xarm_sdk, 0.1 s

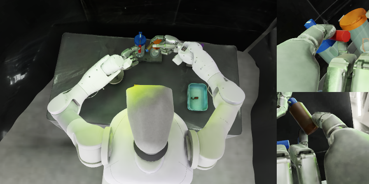R 547 -18 270, -30 95 10, -75 -30 59, 20, tips -45 -80 197, -44 -109 197, -25 -78 96, -5 -81 91, 14 -87 82. L 556 53 198, 58 -81 11, -4 -17 -99, 12, tips -42 84 192, -43 105 193, -26 76 99, -5 79 94, 13 84 83. Camera -35 50 1285, 29 0 -96, 4 -100 1
right.set_servo_cartesian([546.9, -18.2, 270.1, 80.3, 52.9, -170.3])
right.set_gripper_position(183)
right.move_thumb(-45.1, -79.7, 197.0)
right.move_index(-43.7, -108.8, 197.1)
right.move_middle(-24.8, -77.7, 96.5)
right.move_ring(-4.7, -80.5, 90.6)
right.move_little(13.6, -87.0, 81.5)
left.set_servo_cartesian([555.6, 52.7, 197.8, -83.4, -7.3, -145.4])
left.set_gripper_position(110)
left.move_thumb(-42.1, 84.1, 192.2)
left.move_index(-43.0, 105.2, 192.9)
left.move_middle(-26.3, 76.4, 98.7)
left.move_ring(-5.2, 79.0, 93.8)
left.move_little(13.3, 84.5, 83.3)

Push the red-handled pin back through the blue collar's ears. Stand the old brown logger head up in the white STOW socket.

right.set_servo_cartesian([535.6, -14.4, 267.6, 68.0, 42.4, -180.4])
right.set_gripper_position(0)
right.move_thumb(-45.2, -79.5, 197.1)
right.move_middle(-24.8, -77.8, 96.4)
left.set_servo_cartesian([559.4, 52.8, 197.8, -83.4, -7.1, -145.4])
left.set_gripper_position(0)
left.move_thumb(-42.3, 83.7, 192.4)
left.move_index(-43.0, 105.1, 192.9)
